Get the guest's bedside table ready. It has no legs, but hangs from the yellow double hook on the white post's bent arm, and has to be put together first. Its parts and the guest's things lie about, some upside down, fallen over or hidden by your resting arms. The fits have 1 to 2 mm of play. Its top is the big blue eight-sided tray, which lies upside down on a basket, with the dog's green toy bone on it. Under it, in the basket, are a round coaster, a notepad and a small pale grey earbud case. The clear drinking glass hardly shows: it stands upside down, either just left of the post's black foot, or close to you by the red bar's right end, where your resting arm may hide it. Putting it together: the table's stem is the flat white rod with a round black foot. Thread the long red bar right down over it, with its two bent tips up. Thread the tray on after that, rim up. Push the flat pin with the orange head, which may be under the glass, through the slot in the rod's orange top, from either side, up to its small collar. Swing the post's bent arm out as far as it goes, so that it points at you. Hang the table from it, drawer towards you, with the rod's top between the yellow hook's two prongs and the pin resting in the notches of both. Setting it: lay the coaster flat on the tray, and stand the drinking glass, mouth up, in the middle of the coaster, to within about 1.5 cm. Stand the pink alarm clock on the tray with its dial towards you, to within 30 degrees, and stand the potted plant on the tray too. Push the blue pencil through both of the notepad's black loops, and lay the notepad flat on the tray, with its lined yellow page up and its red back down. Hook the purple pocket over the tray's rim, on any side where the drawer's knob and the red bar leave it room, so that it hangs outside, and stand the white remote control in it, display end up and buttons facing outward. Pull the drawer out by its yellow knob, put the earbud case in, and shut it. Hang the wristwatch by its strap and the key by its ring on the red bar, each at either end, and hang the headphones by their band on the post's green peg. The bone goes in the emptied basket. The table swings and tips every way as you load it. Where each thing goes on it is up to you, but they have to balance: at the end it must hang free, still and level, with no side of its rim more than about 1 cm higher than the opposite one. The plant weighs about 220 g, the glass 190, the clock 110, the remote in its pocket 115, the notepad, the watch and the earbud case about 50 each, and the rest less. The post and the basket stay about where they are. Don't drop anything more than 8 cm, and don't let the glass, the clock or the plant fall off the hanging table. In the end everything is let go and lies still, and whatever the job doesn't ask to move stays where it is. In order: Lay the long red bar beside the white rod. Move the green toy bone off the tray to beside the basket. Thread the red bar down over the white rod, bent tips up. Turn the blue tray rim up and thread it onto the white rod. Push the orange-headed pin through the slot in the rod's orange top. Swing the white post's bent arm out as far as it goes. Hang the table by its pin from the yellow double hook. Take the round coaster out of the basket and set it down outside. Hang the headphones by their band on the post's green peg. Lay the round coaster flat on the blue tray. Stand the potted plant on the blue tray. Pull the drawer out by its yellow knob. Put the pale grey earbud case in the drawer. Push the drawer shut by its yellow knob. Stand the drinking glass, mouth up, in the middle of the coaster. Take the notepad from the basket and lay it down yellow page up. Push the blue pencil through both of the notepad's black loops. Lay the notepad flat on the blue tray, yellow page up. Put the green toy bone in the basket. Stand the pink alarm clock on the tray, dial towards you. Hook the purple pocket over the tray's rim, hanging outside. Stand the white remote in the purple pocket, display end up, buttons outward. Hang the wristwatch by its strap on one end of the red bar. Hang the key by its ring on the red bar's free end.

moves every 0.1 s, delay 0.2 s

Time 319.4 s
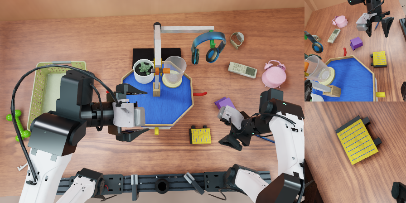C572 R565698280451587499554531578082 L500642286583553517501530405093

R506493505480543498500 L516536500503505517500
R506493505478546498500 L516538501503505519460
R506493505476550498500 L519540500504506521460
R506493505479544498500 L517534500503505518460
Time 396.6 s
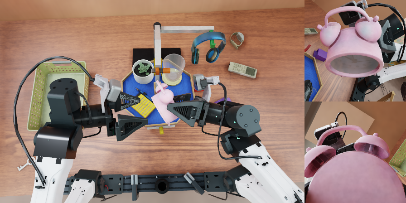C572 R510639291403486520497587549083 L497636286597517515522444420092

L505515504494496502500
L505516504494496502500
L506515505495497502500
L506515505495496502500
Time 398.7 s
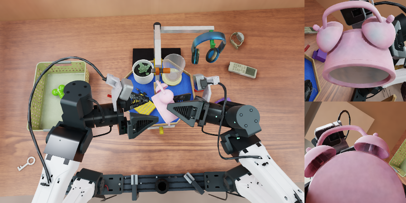C572 R510639291403486520497587549083 L503640287597520517526441423092

L512503503
L511505504
L510505503
L509504502
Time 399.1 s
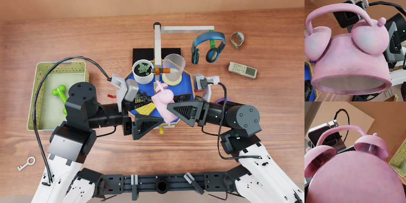C572 R510639291403486520497587549083 L506639287597519518525443421092

L509504502
L509504502
L509504502
L506504501
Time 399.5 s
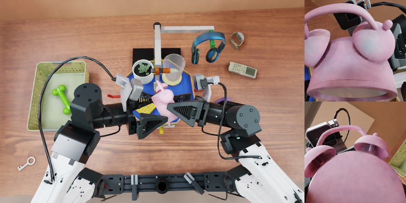C572 R510639291403486520497587549083 L508640287597519518526443422093

L504503501
L502503501
L502503501
L501502501
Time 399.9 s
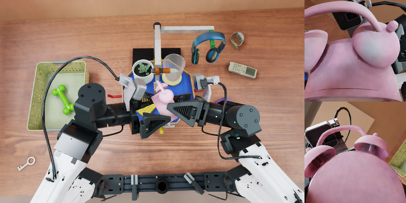C572 R510639291403486520497587549083 L510640288597519518526442422093

L501502501
L501502501
hold
hold
hold
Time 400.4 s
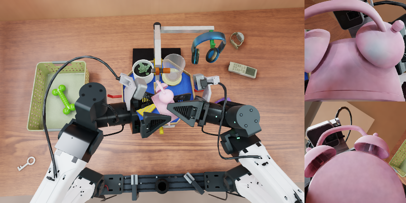C572 R510639291403486520497587549083 L510641288596520517526442423093

hold
L500499499501500500460
L500499499501500500460
L501499498501501500460
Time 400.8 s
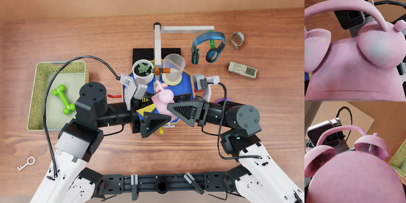C572 R510639291403486520497587549083 L510641288596520518526442423084

L501500499500501500460
L501500499500501500460
hold
L500499498
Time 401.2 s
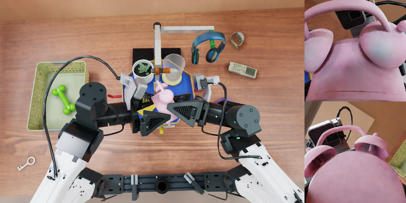C572 R510639291403486520497587549083 L510641288596520518526442423084

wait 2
R500500500499500500514
R500500500499500500512
R500500500500500500510
hold
L499499502
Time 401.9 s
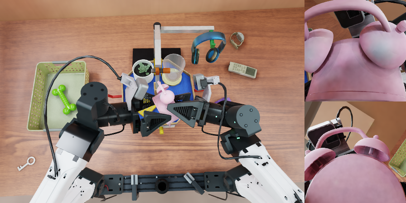C572 R510639291403486520498587549093 L511642288597520516525441423084

L499499502
L499499502
L499499502
R514502497 L499499502
R528504494 L499499501
R539508490
R539517483496496498500
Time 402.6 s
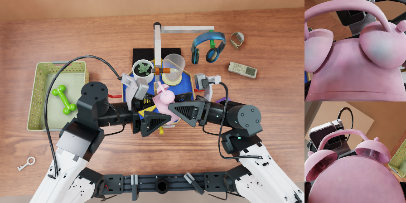C572 R514637292404484523498585552093 L511642288597520516525441423084

R525521484492494497500
R515526500490493492500
R511528516491495487500
R511532518495497481500 L500505503502493505490
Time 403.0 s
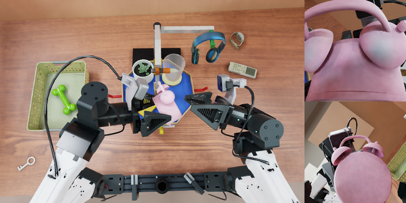C572 R525638290404484524499584554093 L511642288597520516525441423084

R511527509505497476500 L501512505502487510490
R510519497521495474500 L502515509504482513490
R510512495534493472500 L501516514506479514490
R510518497533493471487 L499517517506476515490
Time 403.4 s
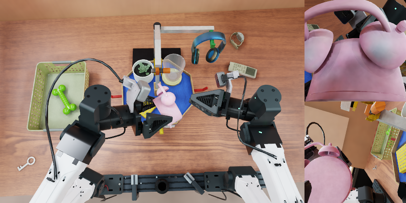C572 R529652297404512526518596523093 L512645287593528523535443425084

R512525502530494469487 L497519518505475516490
R514527506529495469493 L496519520505474516490
R516528507524496469500 L495518521505473516490
R520531506517498470500 L495517522504472516490
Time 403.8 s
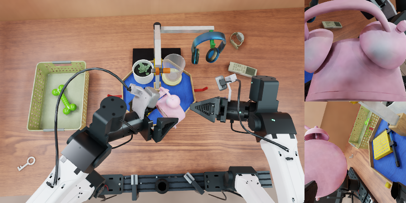C572 R532659294409535523541583538081 L513651288582541541557455431084

R523532505513499471500 L496516522504472516490
R528533505509499471500 L498511523505471515490
R533532505507500471500 L499506523507471513490
R538530506507500473500 L500501523507472511490
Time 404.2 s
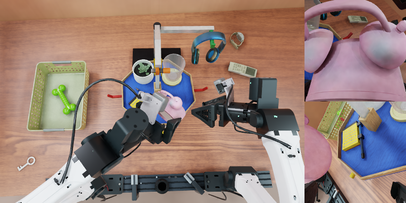C572 R538669294423558527563562547080 L515661290562555556577471443084

R541528505506500474500 L501498522508473510490
R534522504504499480500 L500495519507477507490
R534520503503499482500 L502494517507479506490
R537520502503499483500 L504493515506480506490
